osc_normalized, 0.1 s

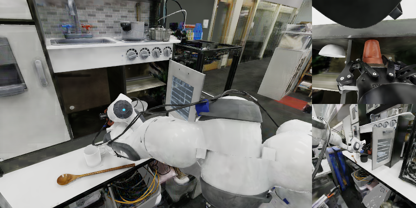R 790 244 66, 80 -22 -56, 25 97 -1, 71. Camera 100 539 540, 65 -59 -49, -66 -75 4

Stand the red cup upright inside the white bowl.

[0.001, 0.002, -0.002, 0.003, 0.004, -0.006, 0.27]
